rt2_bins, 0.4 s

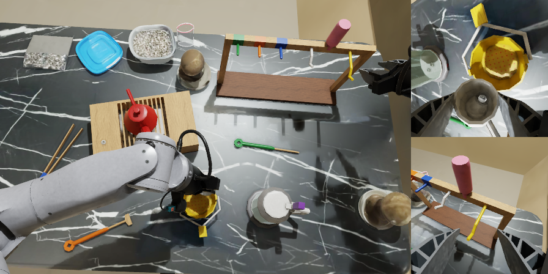R 522 -377 278, 66 27 -70, 38 -93 0, 49. L 283 -24 89, -2 -43 -90, 16 89 -43, 52. Camera 164 3 854, 30 -3 -95, 3 -100 4

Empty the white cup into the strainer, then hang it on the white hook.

0 128 128 128 128 128 128 101 126 129 123 106 88 131 134
